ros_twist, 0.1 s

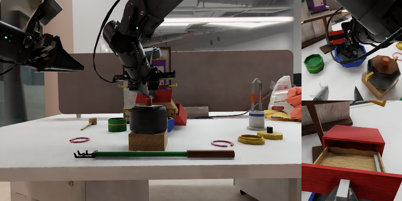R 522 1 122, 80 -26 -55, -31 -95 -1, 12. L 366 160 180, 70 -67 -26, -69 -72 0, 28. Camera -32 -14 118, 100 3 -3, 3 -100 -2

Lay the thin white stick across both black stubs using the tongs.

right_twist: {linear: {x: -0.020, y: -0.046, z: -0.007}, angular: {x: -0.02, y: 0.00, z: -0.01}}
right_gripper: {position: 0.000}
left_twist: {linear: {x: 0.000, y: 0.000, z: 0.000}, angular: {x: 0.00, y: 0.00, z: 0.00}}
left_gripper: {position: 0.028}
